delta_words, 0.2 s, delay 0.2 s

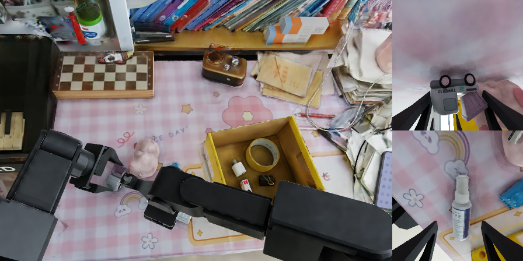R -9 710 132, -1 100 -1, 38 1 92, 59. L -150 738 210, 57 82 -8, 28 -11 95, 63. Camera 772, 7 90 42, 100 -8 0

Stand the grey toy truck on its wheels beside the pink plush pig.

R away 2 tipaway 0 open 2 L right 3 up 1 near 1 tipright 1 open 13
